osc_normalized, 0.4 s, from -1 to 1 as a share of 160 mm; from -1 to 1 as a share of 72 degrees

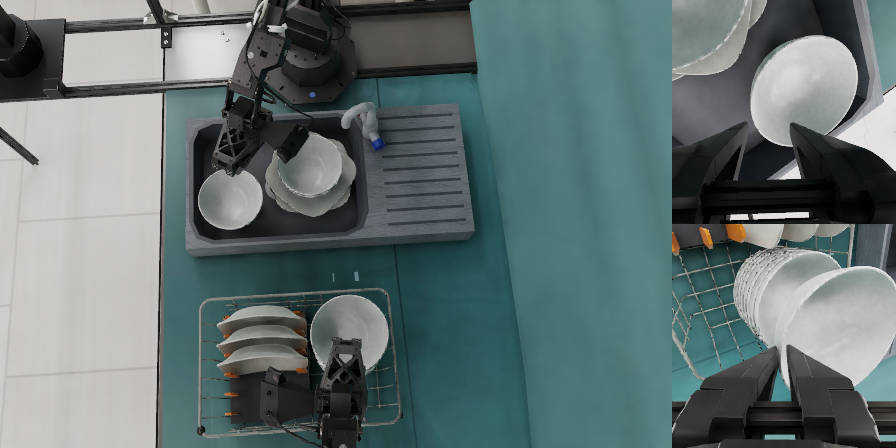R 35 -219 218, 7 41 -91, 10 90 42, 2. L -140 191 119, -16 -29 -94, -47 -82 33, 33. Camera 14 -285 1275, 2 29 -96, 100 -6 0

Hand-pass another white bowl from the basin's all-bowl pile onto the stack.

[0.000, 0.007, 0.003, 0.003, 0.001, 0.000, 1.00, 0.001, -0.003, 0.005, -0.003, 0.001, 0.003, -0.09]
